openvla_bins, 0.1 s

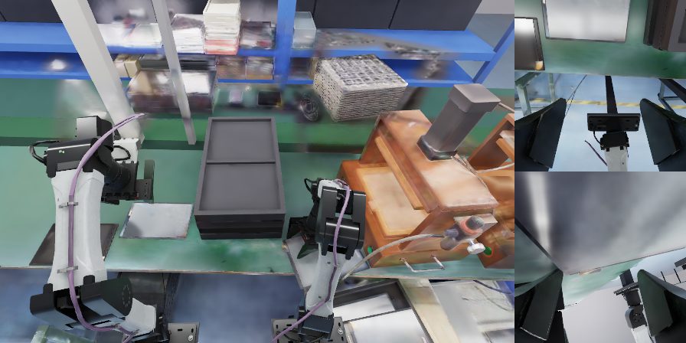R 135 257 896, -25 84 48, 29 54 -79, 87. L -325 72 676, -3 26 96, 100 -2 3, 87. Camera 865, 1 -66 -75

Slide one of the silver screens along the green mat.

132 119 125 128 128 128 255 126 125 139 126 117 120 255
